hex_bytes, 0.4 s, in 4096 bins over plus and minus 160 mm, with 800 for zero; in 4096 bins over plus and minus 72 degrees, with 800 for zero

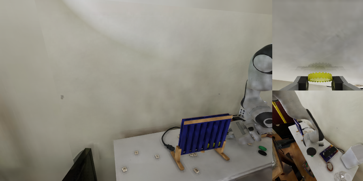R 614 508 615, -68 64 36, -48 0 -88, 31. Camera 531, 0 31 95, 100 0 0

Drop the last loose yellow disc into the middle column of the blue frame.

3F38755978FC87E675A58
